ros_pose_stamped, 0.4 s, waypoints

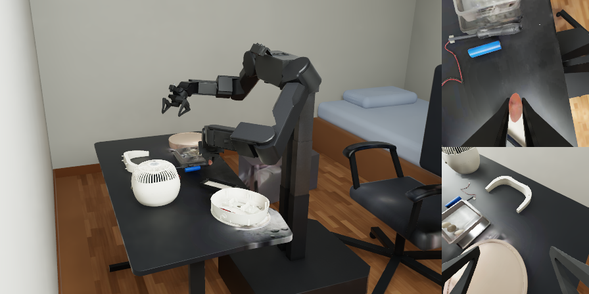R 374 -428 174, 61 50 -61, 63 -77 1, 99. L 331 50 87, -10 -45 -89, -98 21 1, 17. Camera 908 1746 802, -32 -88 -34, -94 35 0
right_pose: {position: {x: 0.3741, y: -0.4275, z: 0.1742}, orientation: {x: -0.846, y: -0.304, z: -0.415, w: 0.144}}
right_gripper: {position: 0.0990}
left_pose: {position: {x: 0.3314, y: 0.0499, z: 0.0868}, orientation: {x: 0.612, y: -0.755, z: 0.145, w: 0.186}}
left_gripper: {position: 0.0172}

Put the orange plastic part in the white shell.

right_pose: {position: {x: 0.3741, y: -0.4275, z: 0.1742}, orientation: {x: -0.846, y: -0.303, z: -0.415, w: 0.144}}
right_gripper: {position: 0.0989}
left_pose: {position: {x: 0.3207, y: 0.2144, z: 0.0900}, orientation: {x: 0.534, y: -0.814, z: 0.127, w: 0.188}}
left_gripper: {position: 0.0098}
